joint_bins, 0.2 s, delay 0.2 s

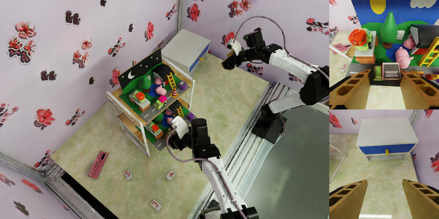R joints -24 68 55 -31 -18 -17, 333 -396 200, 74 0 -67, 0 -100 0, 69. L joints -44 73 50 -17 -28 -21, 320 116 188, 81 -11 -57, -13 -99 0, 51. Camera 119 448 1024, 31 -42 -86, -81 -59 0

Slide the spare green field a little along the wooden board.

128 128 128 128 128 128 191 123 119 126 114 121 122 175
